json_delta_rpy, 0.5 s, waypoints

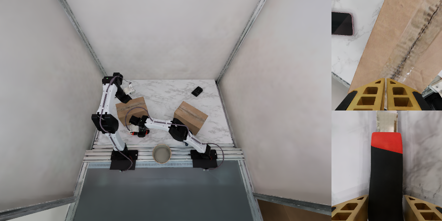R 177 195 13, -1 26 -97, 100 8 1, 38. L 357 288 220, 10 -9 -99, -70 -72 0, 0. Camera -157 1 984, 49 -1 -87, -1 -100 1

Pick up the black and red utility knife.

{"right": {"position": {"x": 0.5, "y": -0.7, "z": 41.1}, "rotation": {"roll": 8.0, "pitch": 3.7, "yaw": -6.5}, "grip": 0.00}}
